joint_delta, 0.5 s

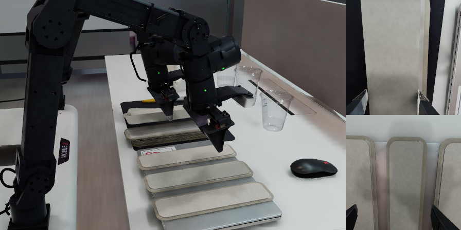R joints 13 100 82 -56 3 9, 376 -217 106, 24 1 -97, 8 -100 1, 80. L joints -47 117 96 -59 -13 -49, 324 16 76, 24 2 -97, 7 -100 0, 56. Camera 143 -899 475, 19 90 -40, 98 -21 0

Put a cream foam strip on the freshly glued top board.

L491534480555498487497
